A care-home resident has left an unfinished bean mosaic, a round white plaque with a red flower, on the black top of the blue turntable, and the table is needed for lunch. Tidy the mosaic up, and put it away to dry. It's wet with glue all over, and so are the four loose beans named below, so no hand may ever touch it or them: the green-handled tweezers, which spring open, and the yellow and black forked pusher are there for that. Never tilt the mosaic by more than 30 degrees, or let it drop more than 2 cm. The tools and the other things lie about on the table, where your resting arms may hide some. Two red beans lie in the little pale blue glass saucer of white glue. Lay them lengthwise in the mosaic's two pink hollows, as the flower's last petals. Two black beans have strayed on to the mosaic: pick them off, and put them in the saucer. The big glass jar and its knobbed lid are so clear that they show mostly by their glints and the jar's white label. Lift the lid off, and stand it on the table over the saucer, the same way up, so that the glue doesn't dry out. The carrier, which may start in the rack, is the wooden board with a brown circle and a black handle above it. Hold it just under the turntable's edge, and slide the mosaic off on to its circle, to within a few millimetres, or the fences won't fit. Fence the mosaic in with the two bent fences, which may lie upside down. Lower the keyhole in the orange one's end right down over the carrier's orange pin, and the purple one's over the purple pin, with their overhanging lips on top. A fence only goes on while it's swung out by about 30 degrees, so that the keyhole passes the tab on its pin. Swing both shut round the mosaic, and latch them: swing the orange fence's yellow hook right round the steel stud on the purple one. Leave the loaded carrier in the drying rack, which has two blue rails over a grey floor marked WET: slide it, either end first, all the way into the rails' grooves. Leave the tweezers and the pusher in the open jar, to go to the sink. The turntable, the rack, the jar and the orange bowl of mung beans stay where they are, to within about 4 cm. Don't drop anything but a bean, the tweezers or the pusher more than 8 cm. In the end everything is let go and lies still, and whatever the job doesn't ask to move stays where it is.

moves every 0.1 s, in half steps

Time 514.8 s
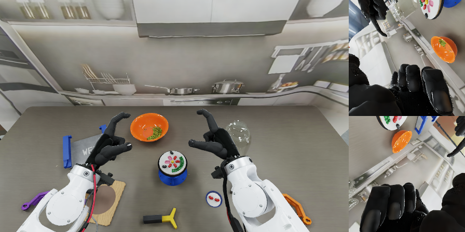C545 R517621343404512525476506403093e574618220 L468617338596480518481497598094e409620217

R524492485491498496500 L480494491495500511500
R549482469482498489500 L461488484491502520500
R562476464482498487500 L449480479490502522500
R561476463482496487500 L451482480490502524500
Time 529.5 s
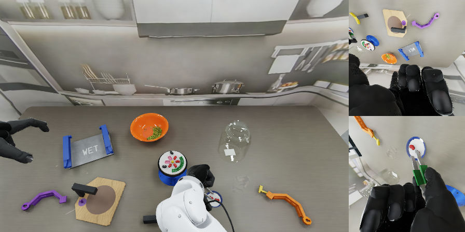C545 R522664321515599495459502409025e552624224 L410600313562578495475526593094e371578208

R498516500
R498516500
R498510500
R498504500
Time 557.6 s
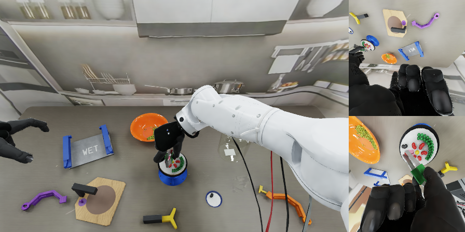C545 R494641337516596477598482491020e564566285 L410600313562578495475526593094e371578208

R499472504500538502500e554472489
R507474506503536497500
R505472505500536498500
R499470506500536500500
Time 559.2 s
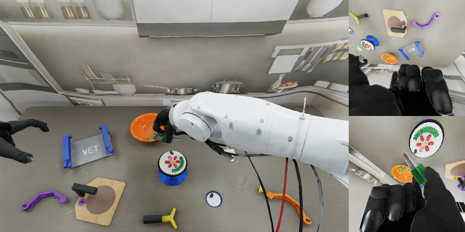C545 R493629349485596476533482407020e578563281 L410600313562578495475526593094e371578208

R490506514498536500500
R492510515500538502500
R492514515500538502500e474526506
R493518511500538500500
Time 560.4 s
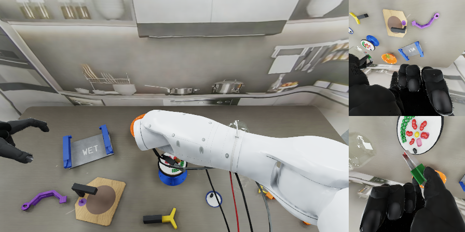C545 R491638357473596496456484412020e556578283 L410600313562578495475526593094e371578208

R495524497495526505500e456598460
R497526497495530505500
R489528493494528507500
R493518494495516505500
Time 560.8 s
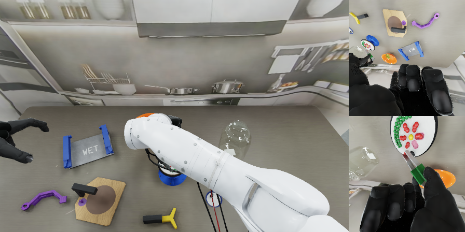C545 R490642357472596499442482421020e546592277 L410600313562578495475526593094e371578208

R497514497495514505500
R501510504500518502500e454530476
R496518501497522503500
R493522494495520505500
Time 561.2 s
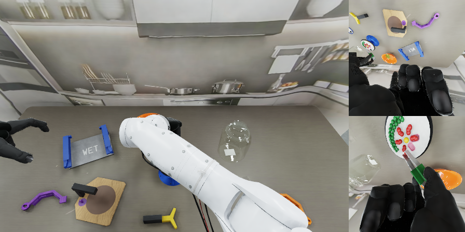C545 R490644358471596503433482428020e538597273 L410600313562578495475526593094e371578208

R498510500498510501500
R499504498
hold
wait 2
R500506498
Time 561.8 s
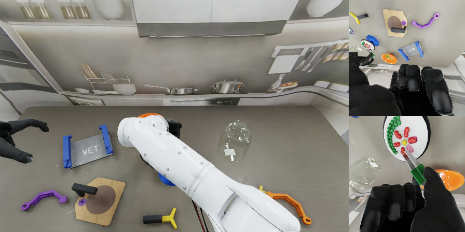C545 R490645358470596503431480431020e535598272 L410600313562578495475526593094e371578208

R499512498502502499500
R499518496e481520479
R495514495e479520478
R496516493
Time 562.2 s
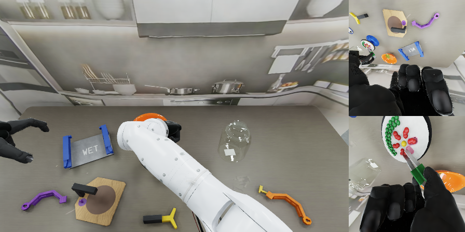C545 R490648357471596504430482431020e533600269 L410600313562578495475526593094e371578208

R499516498
R500514498
R499508498e483510486
R499504498e485510486
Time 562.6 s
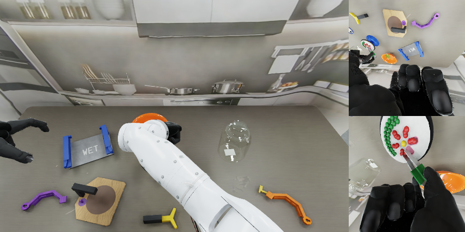C545 R490649358472596504430483431020e531602267 L410600313562578495475526593094e371578208

R495506495498500501509
R498500500500500500509
hold
Re492504492
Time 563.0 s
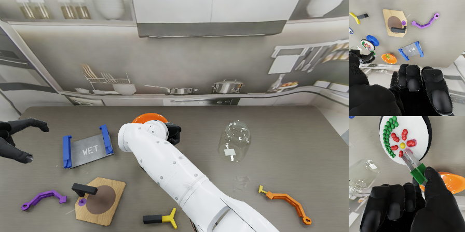C545 R490649357472596504430482431024e530602267 L410600313562578495475526593094e371578208

Re492504492
R497502497
hold
hold
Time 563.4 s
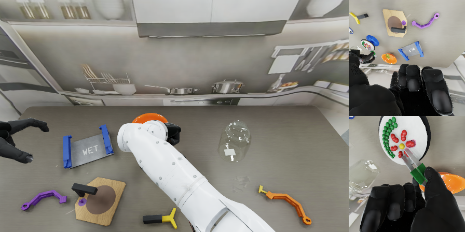C545 R489649357471596504430482431024e529602266 L410600313562578495475526593094e371578208

hold
R500478500
R500458498
R499426504509488498500
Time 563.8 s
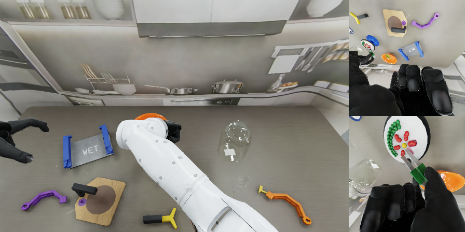C545 R490644356472596503431482430024e530603266 L410600313562578495475526593094e371578208

R498408508516476494500e519516488
R490430514520470493500e509520482
R478468515517470498500
R487508509513478497500
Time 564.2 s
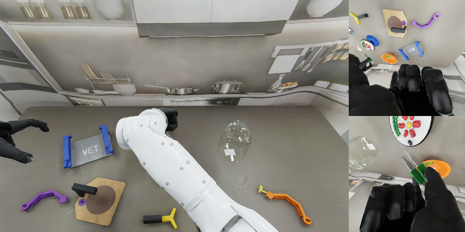C545 R487633360474596511446495416024e534605264 L410600313562578495475526593094e371578208

R499526504509488496500
R501534496505490495500
R500528498505492497500
R500522498502494499500
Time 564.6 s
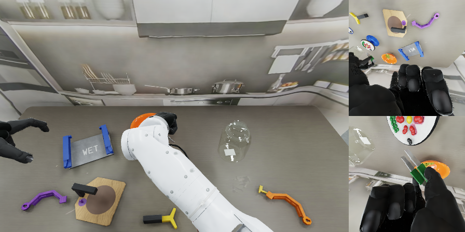C545 R487638360475596513452500413024e536608261 L410600313562578495475526593094e371578208

R500518498502494499500
R502518500503494497500
R500520498e495510486
R500518500502496499500e495510486
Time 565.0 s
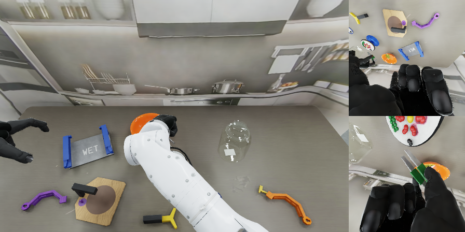C545 R487641360476596515455502411024e536610260 L410600313562578495475526593094e371578208

R499514498
R502508499
hold
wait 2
R504512493501498506500
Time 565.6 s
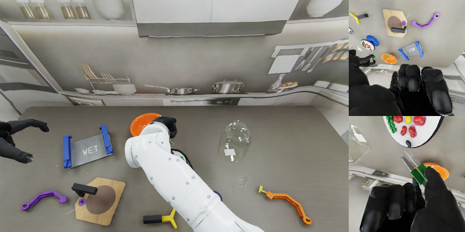C545 R487642360475596515456502410024e536611258 L410600313562578495475526593094e371578208

R503524486502496515500
R505528487501498511500
R504522493
R498514500
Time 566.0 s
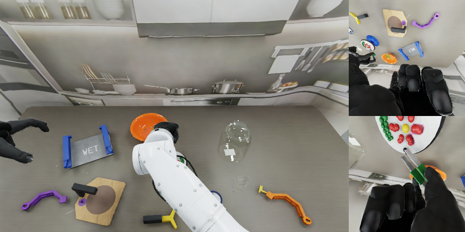C545 R487647358470594515457501410024e538613255 L410600313562578495475526593094e371578208

R500516500
R498510500
R498504500
R495504503500500502492
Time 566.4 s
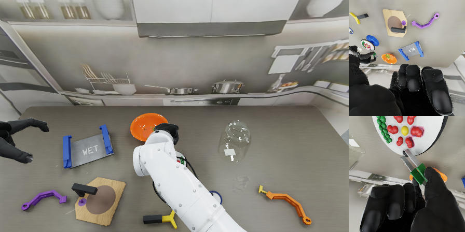C545 R487649358469594515457501410024e537613254 L410600313562578495475526593094e371578208

R492508506500500502492
R495506505
hold
R498484501
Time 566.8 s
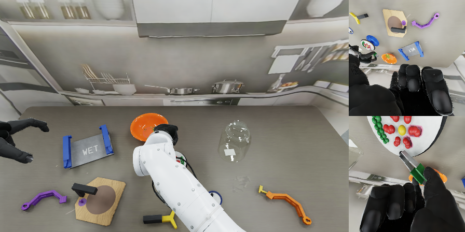C545 R487650359469594515457500410020e537613255 L410600313562578495475526593094e371578208

R498472501
R499462504
R500462502
R500476502
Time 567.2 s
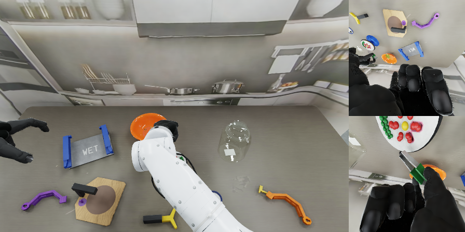C545 R487644359469594515457500410020e538613255 L410600313562578495475526593094e371578208

R498488501
hold
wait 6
R521488482
R542478463502502500500
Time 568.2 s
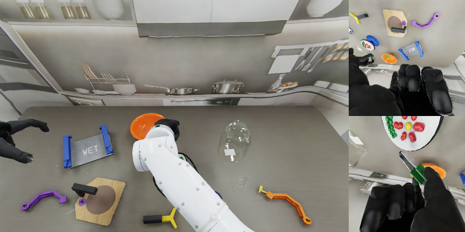C545 R489641357469594515457501410020e540614254 L410600313562578495475526593094e371578208

R543482459
R542492455
R547492450500502500500
R546496456
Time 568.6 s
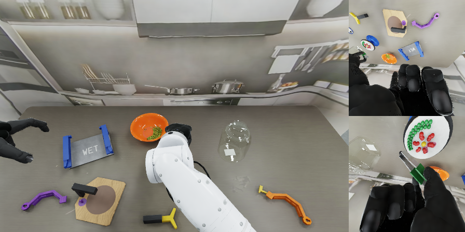C545 R498639348469594517456501410020e550617247 L410600313562578495475526593094e371578208

R544498455501502502500
R551500451
R548502454
R548508456500504500500
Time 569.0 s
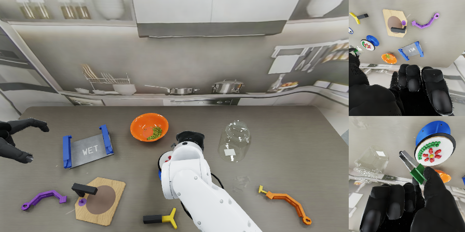C545 R508638339469593518455502411020e559619239 L410600313562578495475526593094e371578208

R553514453
R548518456
R544528462502502500500
R543540461501504502500
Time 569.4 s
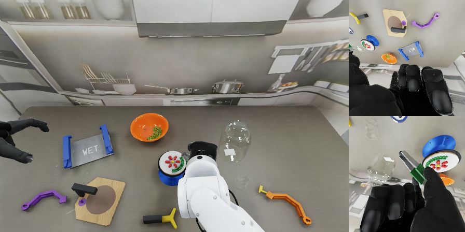C545 R516642332469593520454503411020e567620230 L410600313562578495475526593094e371578208

R541546461
R535550467
R531554473502504500500e505502446
R529556474e498504448
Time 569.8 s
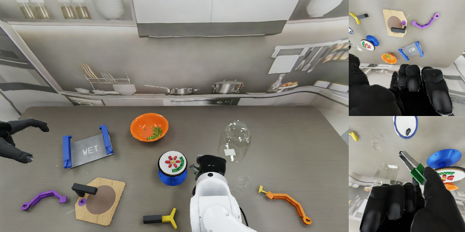C545 R523651326469593521452504412020e571620220 L410600313562578495475526593094e371578208

R517540480
R514532485
R513530489
R515534487
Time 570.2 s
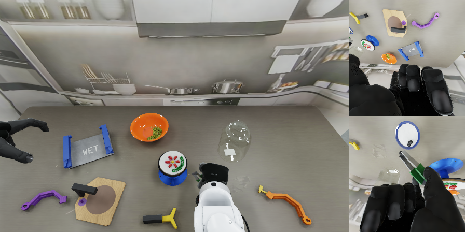C545 R525657323468592521452504412020e571620215 L410600313562578495475526593094e371578208

R515526489
R513522491e490502481
R510520492e488504481
R508518492500504502500
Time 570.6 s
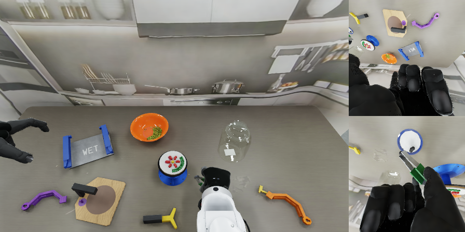C545 R527660322469593521452504412020e570620212 L410600313562578495475526593094e371578208

R508518494
R508518492
R508514494
R505508497
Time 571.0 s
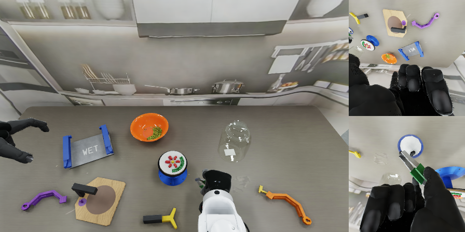C545 R527662321468592522451504413020e569620211 L410600313562578495475526593094e371578208

R504504499
R502504499
R502504499
R502504499
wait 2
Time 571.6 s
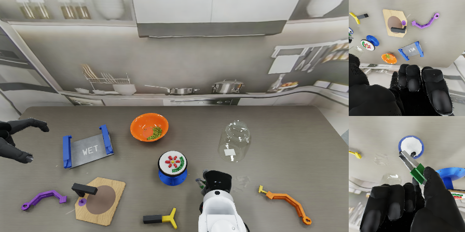C545 R528663321469592522451504413020e569620211 L410600313562578495475526593094e371578208

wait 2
R500508500502500500500
R500514498504502501500
R501518496
R499512498
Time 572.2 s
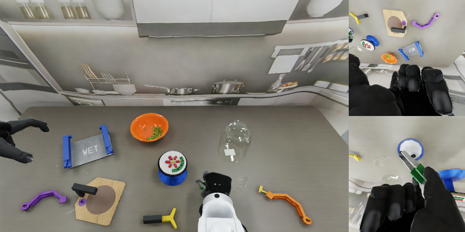C545 R528665321468592523450505414020e568620210 L410600313562578495475526593094e371578208

R498510500
R498512500
R500512500
R500508500
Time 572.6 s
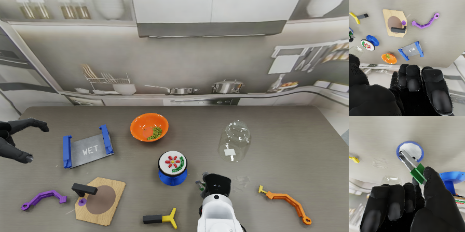C545 R528667321468592524450505414020e568620210 L410600313562578495475526593094e371578208

R498502500e491502494
R498498500502500500509e492502492
R499498498502500500509
R500498500
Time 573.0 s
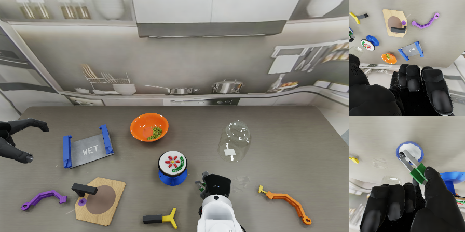C545 R528667321468592524450505414024e567621209 L410600313562578495475526593094e371578208

hold
hold
hold
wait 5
R500480498
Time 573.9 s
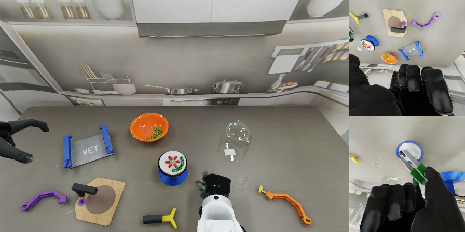C545 R528666321468592524450506414024e567620209 L410600313562578495475526593094e371578208

R500460498
R523470481494500490500
R544490462490500483500
R543502459490500483500
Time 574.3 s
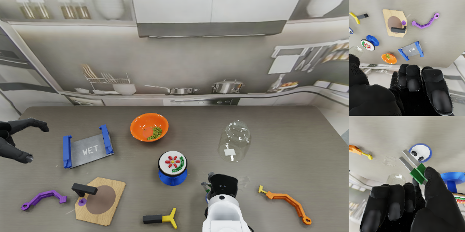C545 R534662316476595520450506413024e573618207 L410600313562578495475526593094e371578208

R543506459490500483500
R548510456488500481500
R551514453486500480500
R553512451486500480500
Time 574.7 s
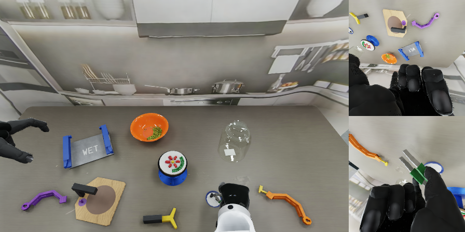C545 R543664307490599512451505413024e579614204 L410600313562578495475526593094e371578208

R555512452487500478500
R553512453489500479500
R550516455488500481500
R548518456488500483500
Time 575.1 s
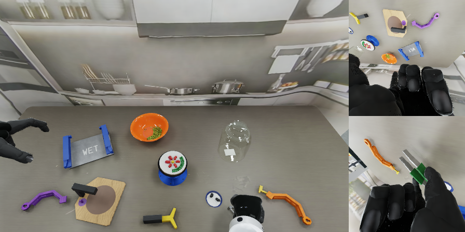C545 R554666298504600504452506412025e585610200 L410600313562578495475526593094e371578208

R542516463489500485500
R529510474492500490500
R515518487495500495500e494500490
R507524496e487506493
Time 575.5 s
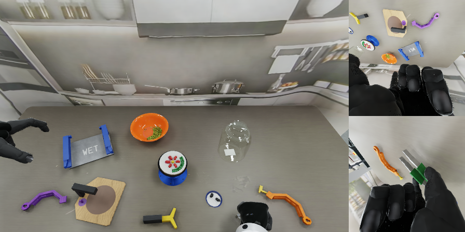C545 R559669294511599500453505412025e587608198 L410600313562578495475526593094e371578208

R503530495
R503524497
R501520496
R499518498
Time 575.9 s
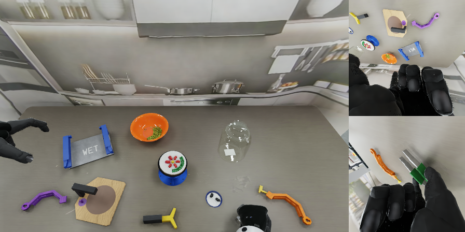C545 R560673294511599499453505412025e585609197 L410600313562578495475526593094e371578208

R498514500
R503506497500502500518
R506498493500502500518
R506498493500500500509
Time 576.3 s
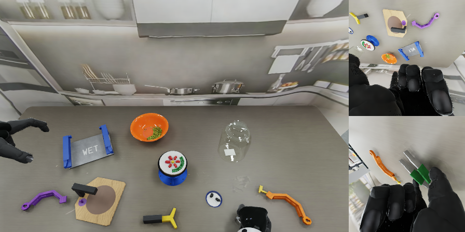C545 R560674293511599499453505412040e585609197 L410600313562578495475526593094e371578208

R505498497
hold
hold
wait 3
R500468500
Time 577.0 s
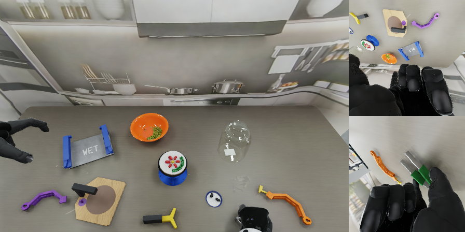C545 R560673293511599499452504412040e586608197 L410600313562578495475526593094e371578208

R500436500
R500410518505506503500
R499404529506512508500
R500396543510514511500
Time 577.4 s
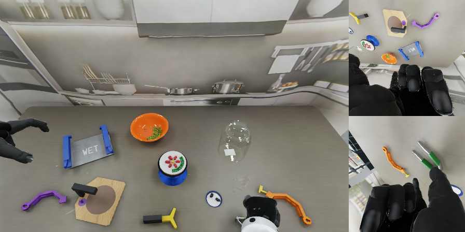C545 R561657295508600500447504415040e588607199 L410600313562578495475526593094e371578208

R500392551514516512500
R499394555515518514500
R500396560513520514500
R501408572513520514511
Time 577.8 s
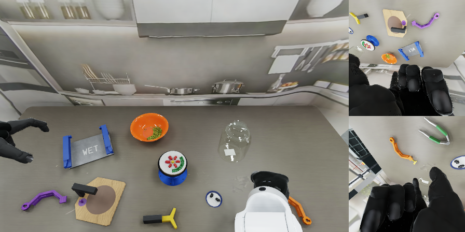C545 R561637305499600507436505423043e584612207 L410600313562578495475526593094e371578208

R501416589517520514511e439544580
R501446587513518514524e434540574
R501470581509516513520
R502482575508514510510
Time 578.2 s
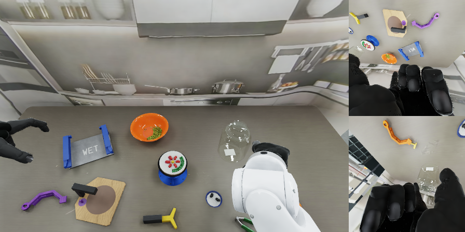C545 R561628321492599515427505432068e573618222 L410600313562578495475526593094e371578208

R504490575508514508512
R504496577508514508511e445512556
R502500577506512508506e441510556
R500504574506512510500
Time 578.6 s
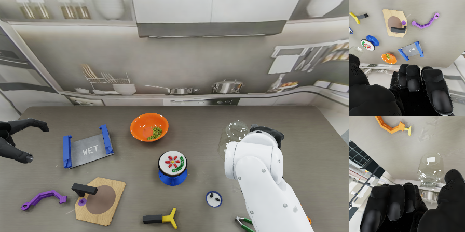C545 R562627336488597521421504439079e565620233 L410600313562578495475526593094e371578208

R502506575506512510500
R501508570506512508500
R501504546505508505500
R499506537503506505500
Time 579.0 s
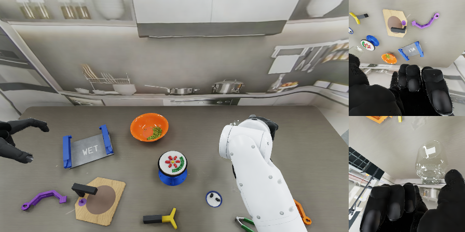C545 R562629348485596526417502445079e560619241 L410600313562578495475526593094e371578208

R499508537503506505500
R500508535503506505500
R500506527
R499504522501504502500
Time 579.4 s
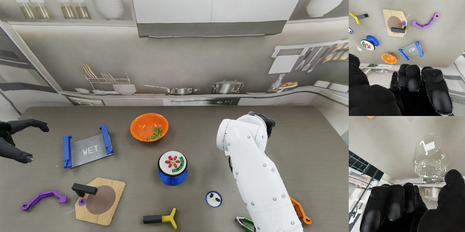C545 R563631353484595528415501448079e557617245 L410600313562578495475526593094e371578208

R497502520
R498502518501502502500
R500502516
R500504516501502502500
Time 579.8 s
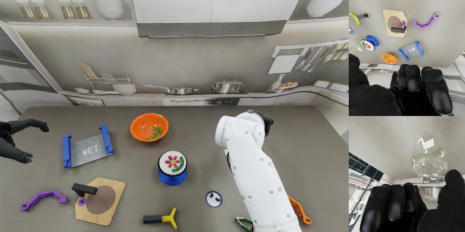C545 R563632357483594529414501449079e556617248 L410600313562578495475526593094e371578208

R498502516501504502500e483498510
R498500510
R497500505
hold
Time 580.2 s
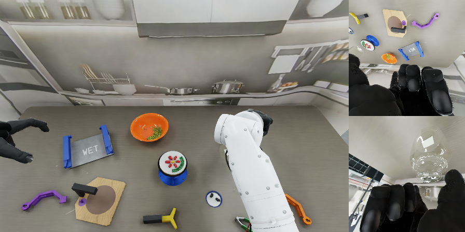C545 R563632358483594530413500450079e554616249 L410600313562578495475526593094e371578208

hold
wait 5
R500522498
R501546494
R500554490
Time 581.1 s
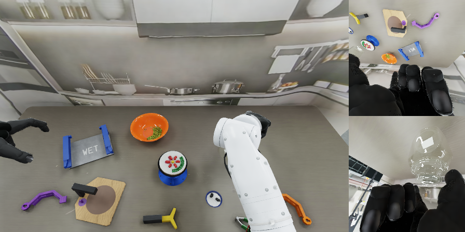C545 R563636358483594530413501450079e554617248 L410600313562578495475526593094e371578208

R500544492
R497516503500500500485
R496500507500500500485
R495490513500500500494
